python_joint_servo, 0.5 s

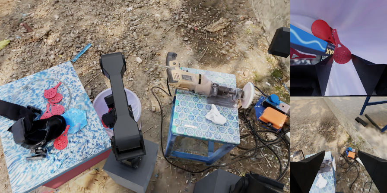R joints 1 70 73 -44 1 -1, 351 -168 278, 76 0 -65, 1 -100 2, 86. L joints 35 173 44 78 -16 -103, 236 393 -266, 33 57 -75, 47 60 66, 46. Camera -131 70 639, 48 19 -86, 38 -93 0
right.servo_j([0.021, 1.213, 1.273, -0.767, 0.019, -0.016])
right.gripper.move(0.086)
left.servo_j([0.619, 3.025, 0.772, 1.354, -0.273, -1.798])
left.gripper.move(0.046)

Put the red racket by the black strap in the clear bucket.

left.servo_j([0.624, 3.038, 0.780, 1.358, -0.265, -1.790])
left.gripper.move(0.062)
